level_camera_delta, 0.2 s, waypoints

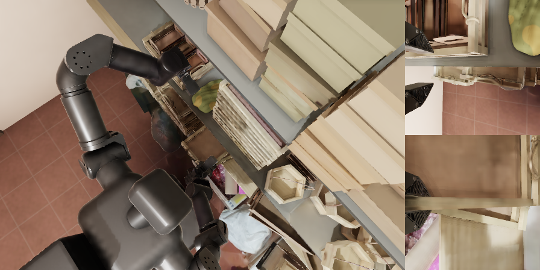R 62 1444 243, 43 81 39, 64 3 -77, 16. L -152 993 588, -28 90 34, -77 0 -63, 46. Camera 1531, 0 96 28, 100 0 0

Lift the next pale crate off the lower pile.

R502497503501500499484 L500500500500500500501
